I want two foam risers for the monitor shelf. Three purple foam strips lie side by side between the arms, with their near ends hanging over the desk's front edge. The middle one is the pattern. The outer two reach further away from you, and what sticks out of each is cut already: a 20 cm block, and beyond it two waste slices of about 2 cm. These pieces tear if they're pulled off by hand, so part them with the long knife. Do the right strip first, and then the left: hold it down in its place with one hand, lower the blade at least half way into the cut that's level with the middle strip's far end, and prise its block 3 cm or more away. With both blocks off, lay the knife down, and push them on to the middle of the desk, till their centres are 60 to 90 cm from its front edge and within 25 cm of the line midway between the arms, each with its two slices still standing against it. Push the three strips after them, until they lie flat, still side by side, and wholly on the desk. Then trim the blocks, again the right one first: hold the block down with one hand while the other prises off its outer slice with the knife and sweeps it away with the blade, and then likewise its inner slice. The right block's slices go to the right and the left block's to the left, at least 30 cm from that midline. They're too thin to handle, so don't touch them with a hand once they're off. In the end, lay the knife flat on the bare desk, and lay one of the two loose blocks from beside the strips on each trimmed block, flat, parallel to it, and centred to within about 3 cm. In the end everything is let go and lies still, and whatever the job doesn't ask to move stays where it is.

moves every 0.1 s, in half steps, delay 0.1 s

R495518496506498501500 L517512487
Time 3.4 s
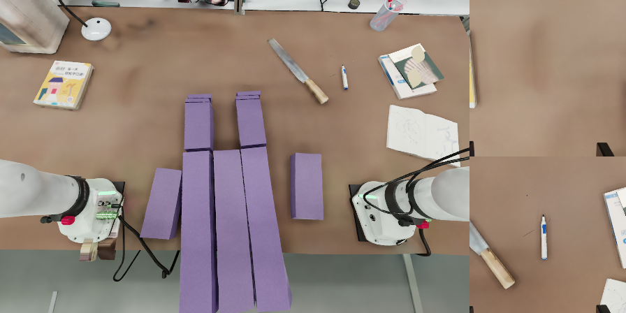C574 R630552395506600506600495495088e636506275 L388555387502599490600497490088e375506278

R488534494510494503500 L533524474
R476566486521488507500 L566544451501496502492
R466588469527482509500 L590558430503494500492
R455614449537478512492 L612570406504494499486
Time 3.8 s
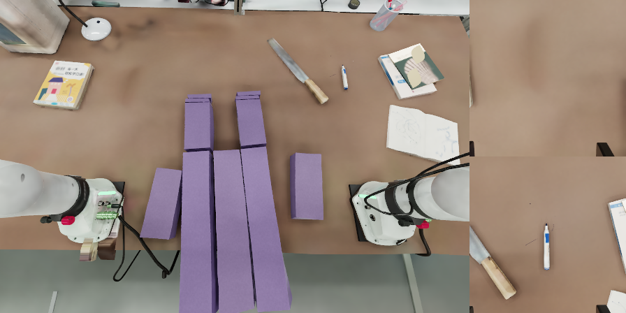C574 R629558398504599512600496497088e635506272 L393559386501599489600498490084e375506277

R449632431541474514492 L620576390506492498494
R446646420547472514489 L618580381507492499488
R448654416548472516500 L615584381507490499494
R452654418551472516493 L613584382507490499488
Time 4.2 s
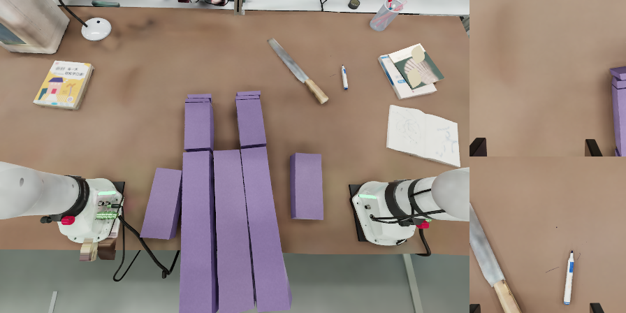C574 R619581395493594534599502512077e635504256 L414572372501600490600499493068e377504266

R456652423551474516495 L613584385507490499494
R456648427551474516492 L611584389506490498488
R456646433549474515500 L611582392506492498494
R453646440548472513493 L609582393506492498488
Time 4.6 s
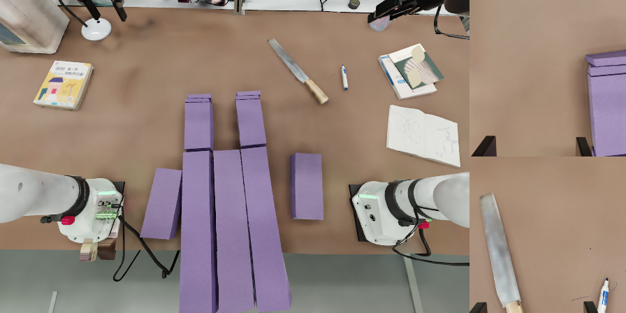C574 R611605386479581555596506527069e640505250 L433585357501600492600499495056e379504257

R448650449548472513500e737568711 L609580396507490499494
R440666455547466514493e722590763 L609580396507490499488
R447660455535470513500e681584744 L572554424506492498494
R447662445527472512500e653582723 L536528455503494498495
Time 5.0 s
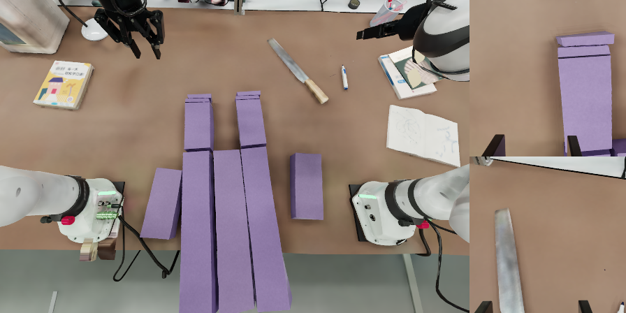C574 R610609387474570567594504533062e653506258 L451597343500600493600500498044e380504254

R443660433517472509500e626576699 L505504481503494498500
R440652425512472509500e601570672 L492494496502494496500
R438630427506476511500e577562645 L493492498502494496500
R440600435504480512500e557552613 L493492498502494496500
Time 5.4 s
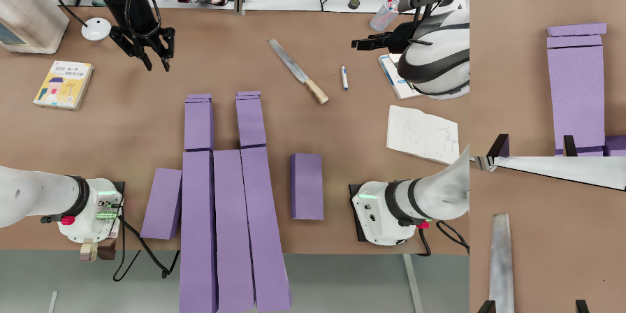C574 R609621385471566569592500539062e663510272 L453599341500600493600500498044e380504253

R449566451501486512500e546540579 L492492496503496498500
R463530468500492513500 L492494496
R473502485501494512500 L494498495
R484490495503496510500 L496500495
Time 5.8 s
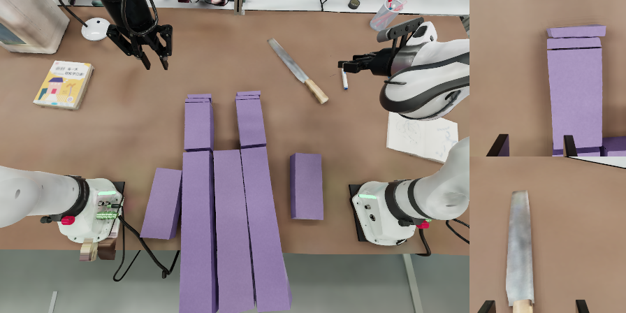C574 R604630379467566567590501543062e665513282 L452598341501600495600499500044e380504252

R488490497503498510500
R488490497503498510500
R489492496503498510500 L504502502
R492496496502498509500 L504502502
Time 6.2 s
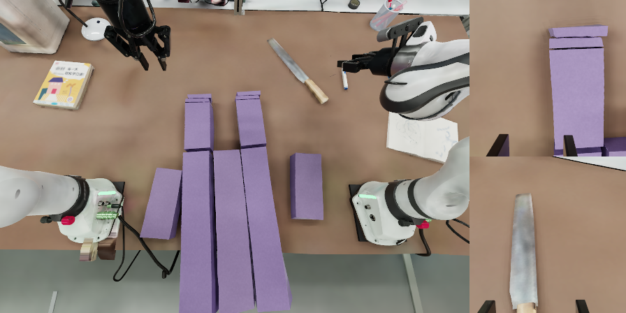C574 R603629379465565568590502544062e667514282 L451598340501600495600499500044e379505250

R498498497501500507500 L504500502
L504502502
R503496500 L504500502
R504496502 L504500502
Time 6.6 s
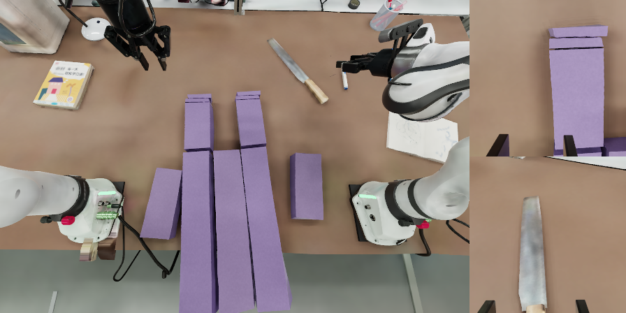C574 R602629378462563567589506545062e670516283 L451598340501600495600499500044e379505250

R504496502 L504500502
R504496502 L504500502
R504498502 L504500502
R504498502 L504500502
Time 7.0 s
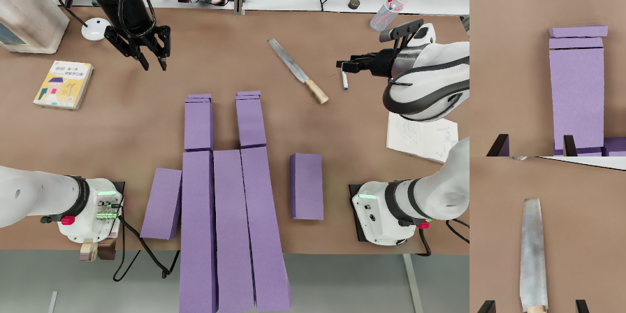C574 R602629379461563567589506545062e670516283 L451598340501600495600499500044e379505250

R504498502 L504500502
R504498502 L504500502
R504500502 L504500502
R504500502 L504500502
R504500502
R504500502
R504500502
hold
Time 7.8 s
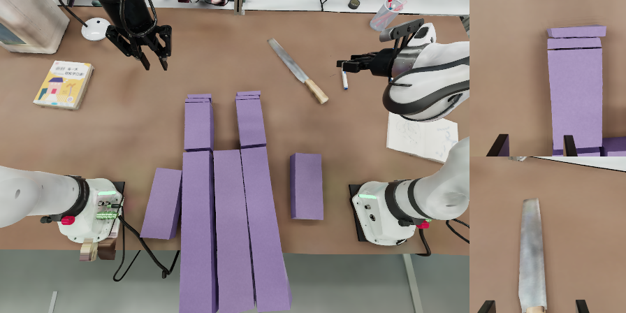C574 R603629379462563568589506545062e670516283 L452598341501600495600499500044e380505251

hold
hold
hold
hold
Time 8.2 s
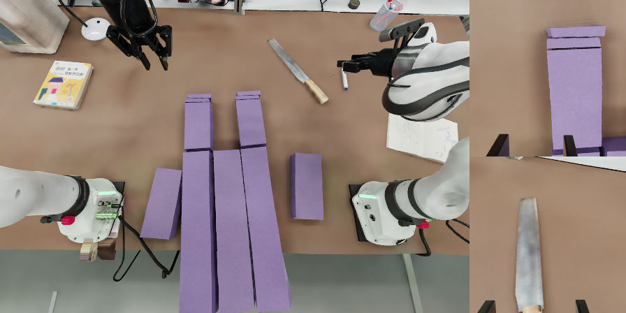C574 R603629379463564568590504544062e668515282 L452598341501600495600499500044e380505251

hold
R500502500e500500500
R504506499498500497500e497498500
R516516498495500494500e495496496
R529528495493502488500e491494495
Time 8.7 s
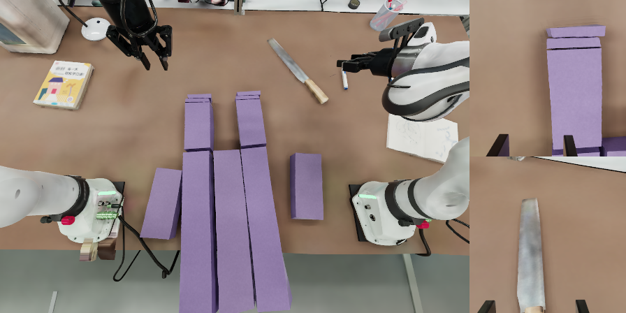C574 R603629379463563568589505544062e668515282 L452598341501600495600499500044e380505251

R542540493488502481500e484492492
R550554486482500476500e480488490
R554566478476498476500e476486488
R556574472470496475500e471484485
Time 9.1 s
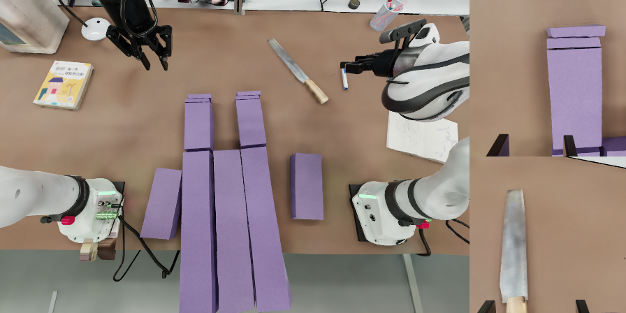C574 R609633378470568567591499542062e666513281 L452598340501600495600499500044e380505251

R561576465468496474500e466482486
R559576459466494476500e461482485
R553574454464492480500e456482486
R546572449464492483500e452482487
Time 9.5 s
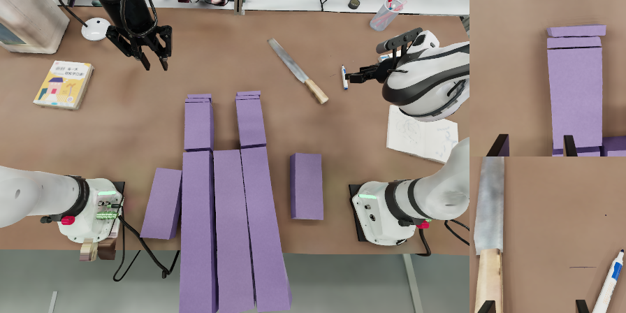C574 R619643373479579557590493543062e662511279 L452598340501600495600499500044e380505251

R540568441462492487500e447482488
R528564435461490492500e445482487
R511556433464488500500e442484487
R499552430466486506500e441486490
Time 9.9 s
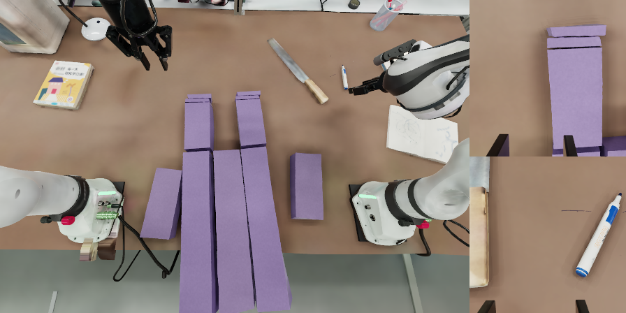C574 R627652363485589543589493545062e655509277 L452598340501600495600499500044e380505251

R480546432470486513500e440488491
R456536440474484522500e438488492
R439526451481486527500e435490492
R427518461488486530500e434492493
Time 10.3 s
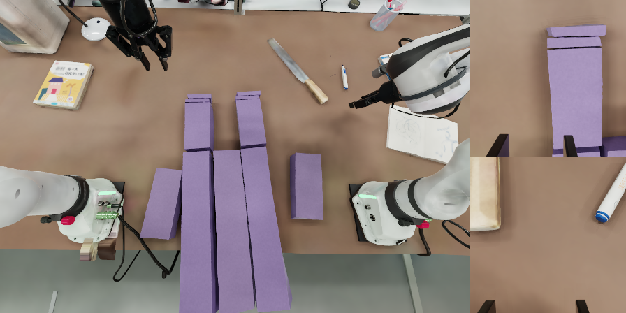C574 R627659352480594529587503549062e647507276 L452598340501600495600499500044e380505251

R413512476496486534500e434494496
R401504490504486538500e433498499
R393494509511488540500e433500501
R385486528519490541500e434502503
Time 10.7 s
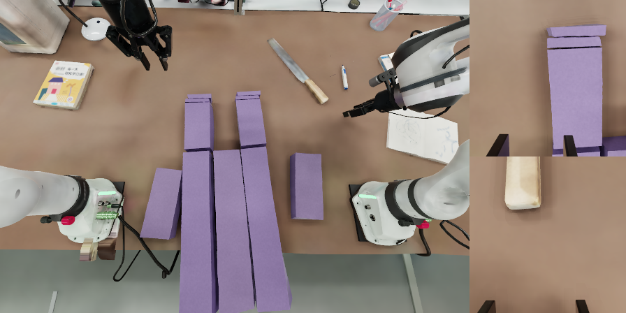C574 R620663345468591525584515553062e639507275 L452598340501600495600499500044e380505251

R386478545526492540500e435504505
R389472563535492539500e438506508
R394464579541494537500e442508510
R399456591546496533500e445508510
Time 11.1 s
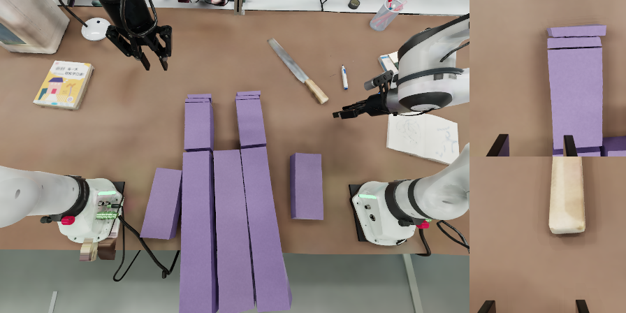C574 R610663346457585531581521555062e631507276 L452598340501600495600499500044e380505251

R404450602550498529500e446510509
R414446607552500525500e449510509
R422442611554500521500e450512511
R433440613553502517500e456512511
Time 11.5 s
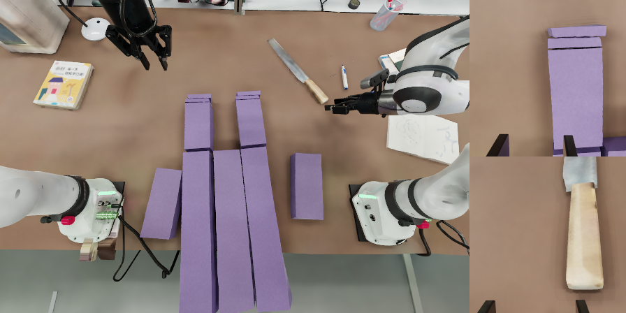C574 R600660355449572547579518558062e623508277 L452598340501600495600499500044e380505251

R444438614554504514500e460512511
R453436610554506511500e466512511
R460436605550506509500e473510511
R465436598547506509500e477508510
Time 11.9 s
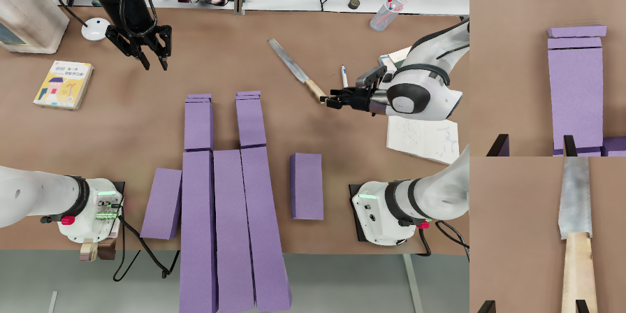C574 R597657363449563559580511559062e618510279 L452598340501600495600499500044e380505251

R470438592543504507500e483508508
R471440583539504508500e488506507
R474444574533502507500e492504503
R472446565528502506500e497502502
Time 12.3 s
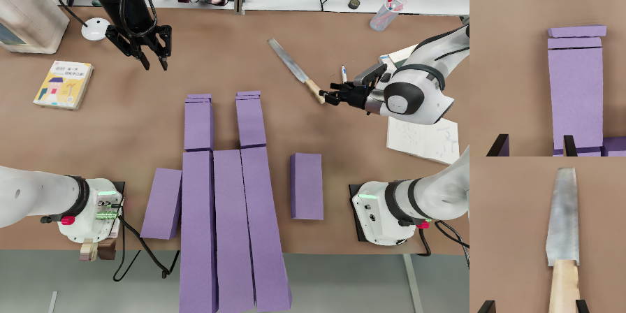C574 R597655369451556567582504558062e615511280 L452598340501600495600499500044e380505251

R471448558526500508500
R469448554523500507500
R469450552523500507500
R469450552523500507500
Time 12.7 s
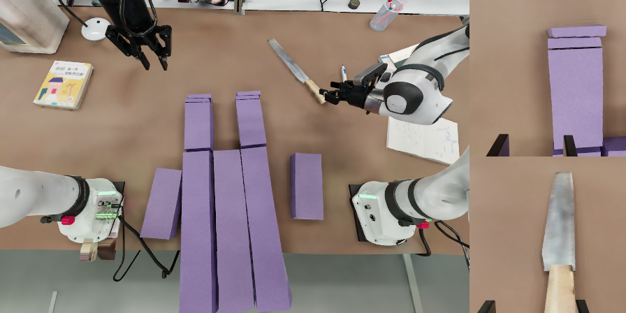C574 R597654371451554568582502557062e615511280 L452598340501600495600499500044e380505251

R473456544519500508500
R481470527512500506500
R487484513507500502500
R494494502
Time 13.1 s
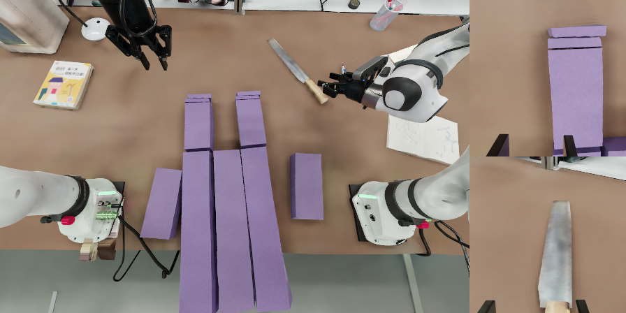C574 R594649377450547573582500557062e615511280 L452598340501600495600499500044e380505251

R496498495
R496500495
R498500494
R499500496
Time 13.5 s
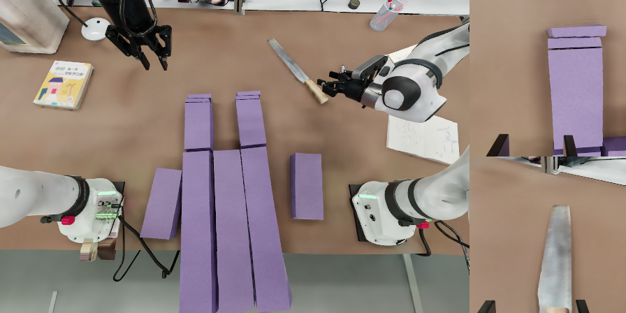C574 R593648377449546573582499557062e614511280 L452598340501600495600499500044e380505251

R502500496
R502500496
R502500496
R502500496
R502500496
R502500496
R503500498
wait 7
R499502498 L516512488
R499504498 L533522477
R499510498 L564544453502496499493
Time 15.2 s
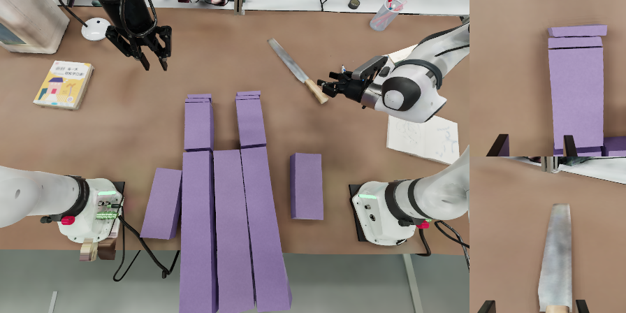C574 R593649377450547573582499557062e614511280 L452598340500600495600500499044e380505251

R499514498e454516500 L597562435502494499493
R499518498e439522499 L625580416503492498487
R497524500 L642590405500490497493
R500534500 L649596402499490496488
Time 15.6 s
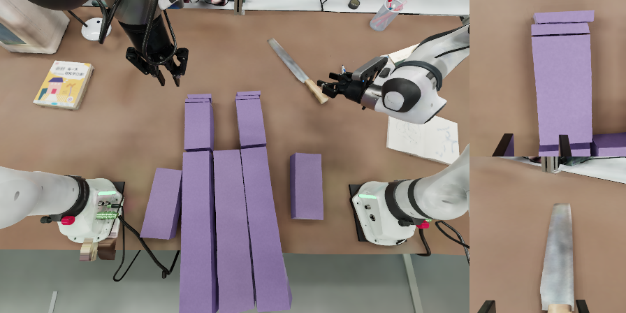C574 R593649376449546573582500557062e613512279 L464607329499600498600501501031e382505252

R502542503 L651598404498490497494
R504548505e389556513 L649598408498490497489
R502552503e384562514 L651598408496490498494
R501556502497498500500 L657594406495490496489
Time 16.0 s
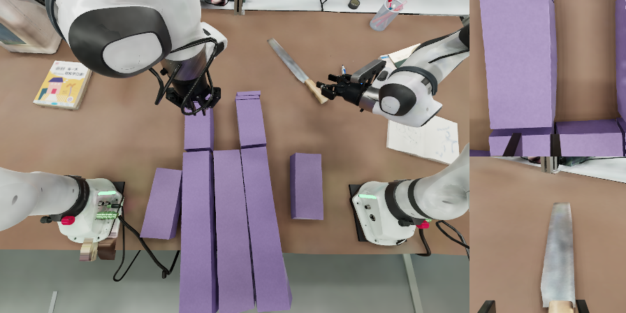C574 R593651376450545574583500556062e606514280 L482621315499600501600501503019e388506261

R500556500 L665592405494490495494
R500554500 L669592402491488495488
R502550503 L670596399491488495493
R504544505e429554517 L662594402491488495489
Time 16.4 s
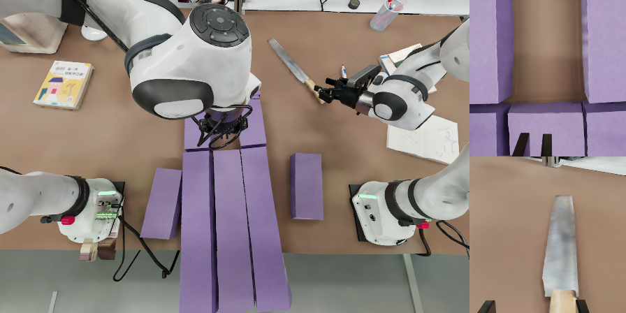C574 R592656375449546573582501557062e598519281 L501633301499600503600501506007e399510276

R505540509e437550516 L654592408492488496495
R505538509 L631578427493488498493
R503536508 L610564443493488498500
R502532509 L578542467494490499500
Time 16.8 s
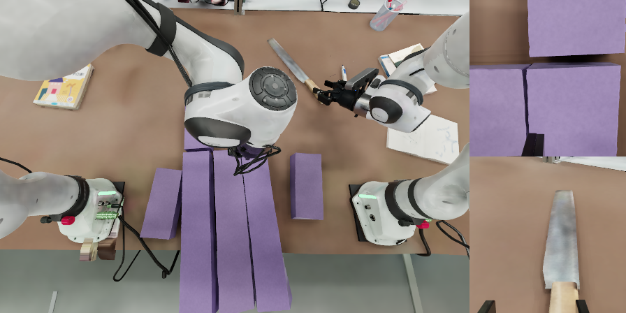C574 R593658374449546573582500557062e594521281 L516643290500600502600500508001e411518286

R503528510 L552524485496492498500
R504526512 L530512497497492500500
R504524512 L520506500500492500500
R503524513 L516504498500492500500
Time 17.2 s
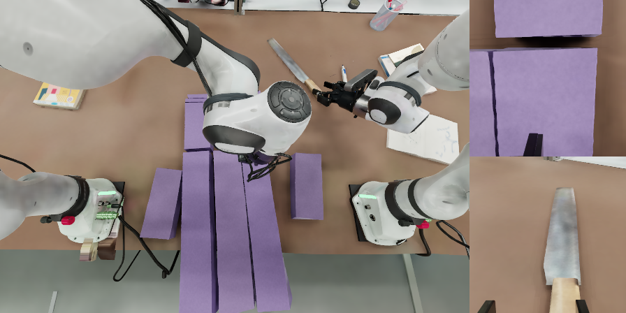C574 R592659374449546573582501557062e592523282 L522646288501600500600499508000e418523289

R506524511 L515506493498492501500
R508522507 L514508492498494501500
R508516504 L512508493
R506508501 L509508495
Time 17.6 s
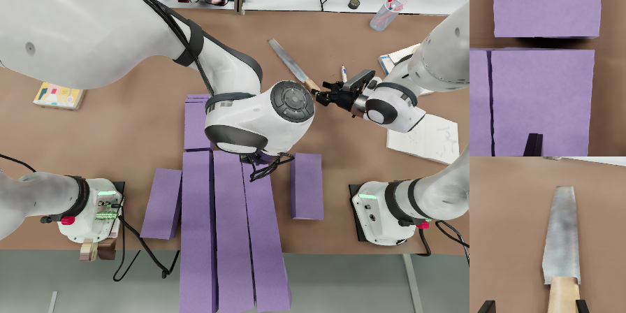C574 R593662375449546572582501557062e590525283 L523646287500600500599500511000e418524289

L504506499
R499494498
R499492498
R498492497 L497496502
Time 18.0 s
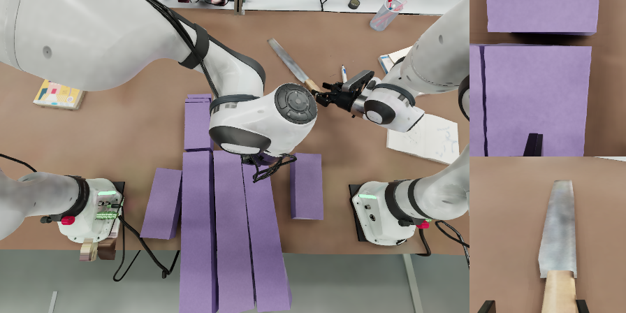C574 R593663376449547572582501557062e588527284 L524648287500600500599500512000e420525290

R498492497 L497496500
R498492497 L497496500
R498492497 L497496500
R498492497 L497496500
R498492497 L497496500
R498492497 L497496500
R498492497 L497496500
R499492498 L497496500
R500494497 L497496500
R502498496 L497496500
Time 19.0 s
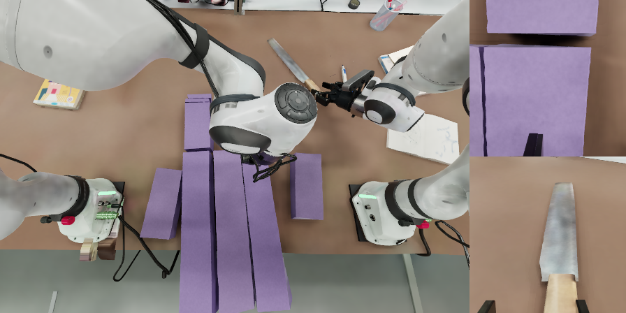C574 R593662376449546573582501557062e589527284 L524648287500600500599500512000e420525290

R504500495 L497496500
R502502493 L496498501
R504502495 L496498498
R502502496 L496500498
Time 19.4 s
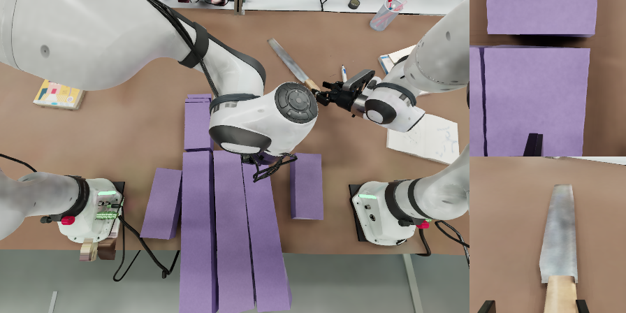C574 R593662376449546573582501557062e589526283 L525647287500600500599500512000e419525289

L496502498
L496502498
L496502498
hold
hold
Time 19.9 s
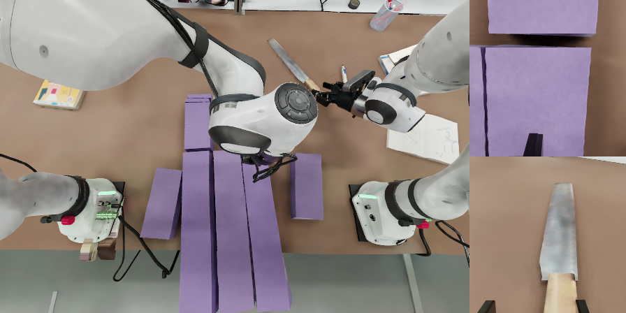C574 R593662375449546572582501557062e589526283 L524647287500600500599500512000e419524289

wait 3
R511504507 L500520503
R518506514500498497500 L499540506
R522516516 L499554506
R522528516 L503566508
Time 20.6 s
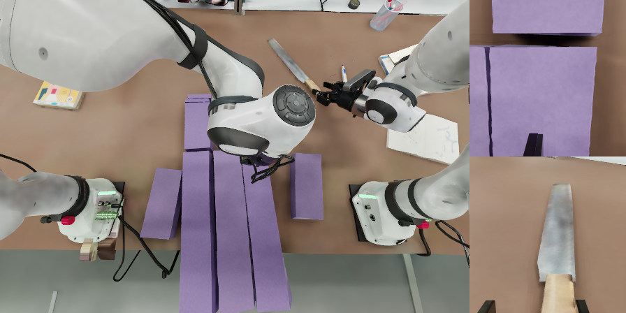C574 R594661376450546573582500557062e589526284 L522649287499600501599501511000e419525290

R517544512 L509562505
R510558510499494498500 L514558502
R506566508499492498500 L517548499
R506568511498494497500 L519542498
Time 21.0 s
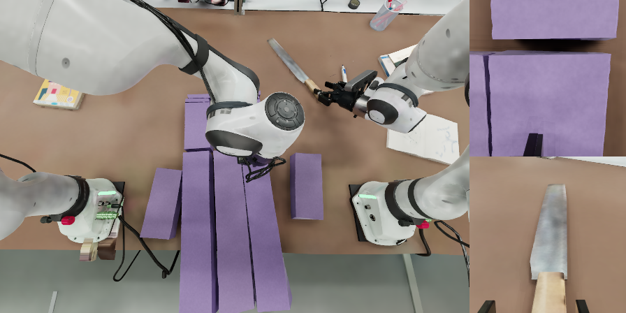C574 R596663376449545573582500557062e589527286 L521655288499600500599501510000e421526291

R505566514498496497500e460566546 L519538498
R505562514e465560543 L519538498
R504550515 L517532499
R507542515 L517528499
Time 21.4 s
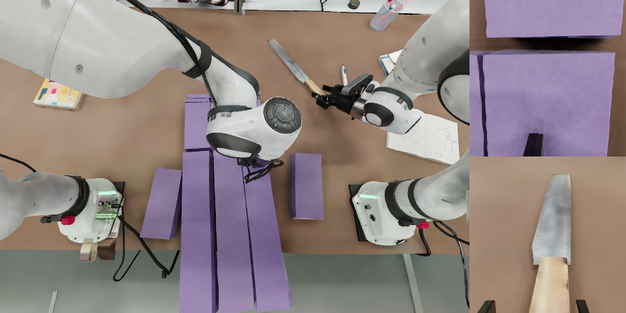C574 R595668376448546572581500558062e587531289 L521657287499600500600501510000e422527291

R507534515 L518524501
R505532514 L518522501
R506532511499498498460 L518520501
R506534511499498498460 L517520499
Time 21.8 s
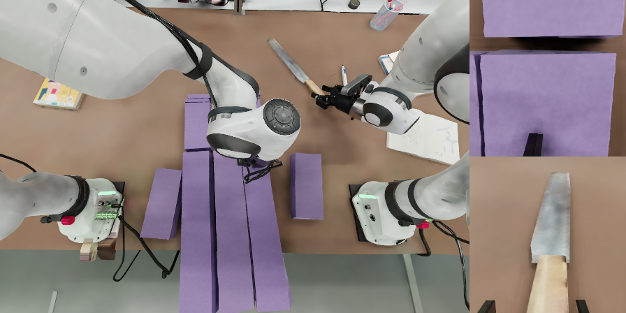C574 R595668376448546572581500558062e587531290 L522658288500600500599500511000e422528291

R509534508499500498460 L514514499
R512532506498500497460 L514514499
R513528500496500495465 L514514499
R500500500500500500500 L500500500500500500500
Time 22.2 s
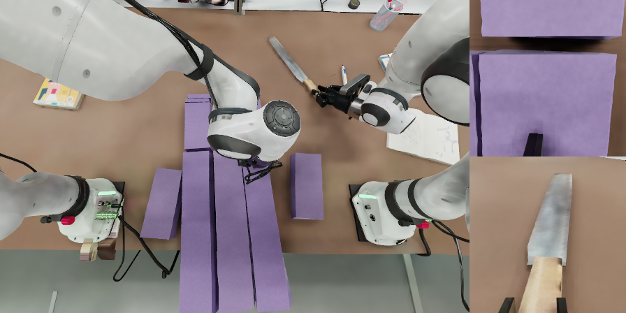C574 R595669378447544573581500559034e586534292 L522659288500600501599500511000e423528291

hold
R500500500500500500514
hold
R503500498
